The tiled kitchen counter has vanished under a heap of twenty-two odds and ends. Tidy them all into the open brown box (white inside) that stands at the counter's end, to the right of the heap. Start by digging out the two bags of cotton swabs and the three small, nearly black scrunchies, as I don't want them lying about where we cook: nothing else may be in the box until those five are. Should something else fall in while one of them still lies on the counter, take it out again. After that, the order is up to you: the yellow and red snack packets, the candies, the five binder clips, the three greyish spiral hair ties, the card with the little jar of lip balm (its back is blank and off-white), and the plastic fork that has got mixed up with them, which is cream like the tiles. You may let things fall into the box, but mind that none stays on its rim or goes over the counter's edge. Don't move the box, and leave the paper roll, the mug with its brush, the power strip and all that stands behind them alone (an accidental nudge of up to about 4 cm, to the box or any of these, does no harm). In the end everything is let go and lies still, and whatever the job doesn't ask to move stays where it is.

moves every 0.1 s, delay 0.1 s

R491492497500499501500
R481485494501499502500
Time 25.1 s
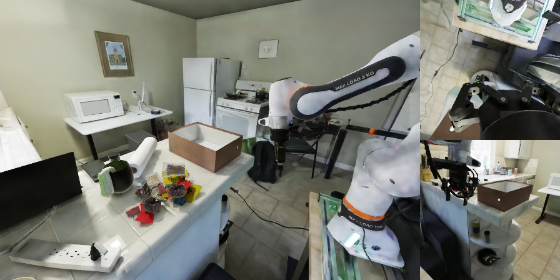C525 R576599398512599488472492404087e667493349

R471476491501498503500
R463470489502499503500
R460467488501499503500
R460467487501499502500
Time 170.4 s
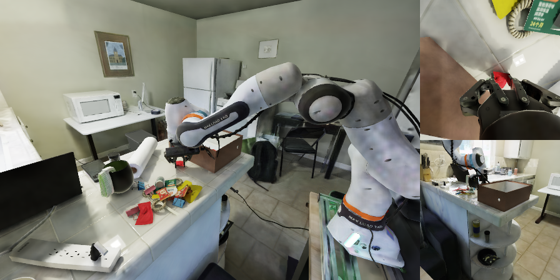C525 R466618424495597522404501473037e578521373

R504509502501500499464
R504509502501500499465
R504509501
R504509501
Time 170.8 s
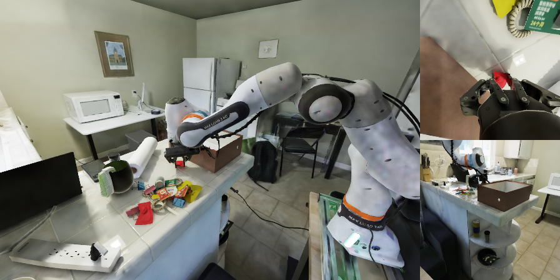C525 R466618424495597522404502473036e578521373

R504509501
R504509500
R504509500
R504501499
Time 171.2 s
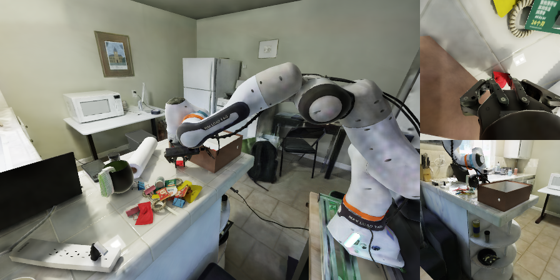C525 R466618424495597523404502473036e578521373

R504492498
R505476496
R505460494
R506439494
R508424493
R508415495497499498490
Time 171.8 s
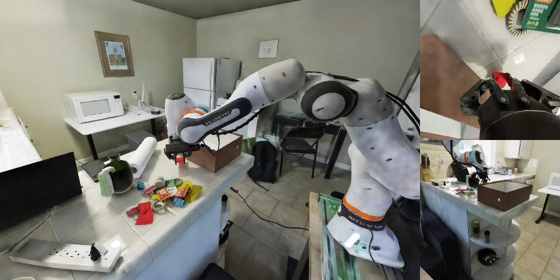C525 R467611425495597524404502474036e580519373

R508414498495498497490
R510420505493497497490
R510427511491496497490
R514446519489496498490
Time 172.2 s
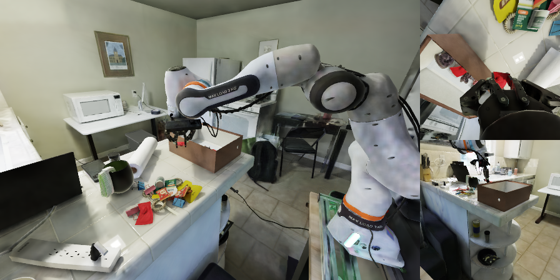C525 R469588426497598522403503474036e585514373

R516461525489496498490
R518478529488495498490
R519487530488495498490
R518493531489495498490
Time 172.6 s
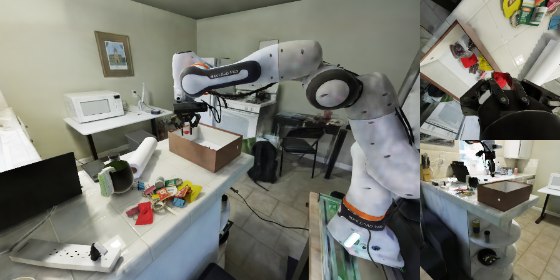C525 R476579437498599514404502473036e587513379

R516496531489495498490
R515498530490495498490
R514499530490495499490
R511499526491495499525
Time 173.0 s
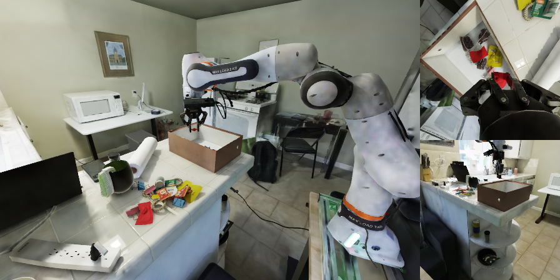C525 R484580449500600506404502472036e587515385

R509498522492495500525
R502494510494495500525
R497490500495496500517
R490488482496496501508
